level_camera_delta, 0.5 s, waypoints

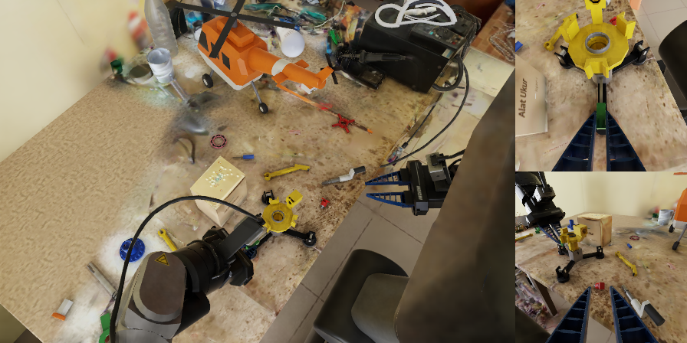R 255 640 305, -96 26 8, 8 0 100, 24. L -16 682 189, 50 72 47, 66 4 -75, 11. Camera 733, 0 88 48, 100 0 0

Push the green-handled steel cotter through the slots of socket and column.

R501500499500500500501 L504503503501500497493
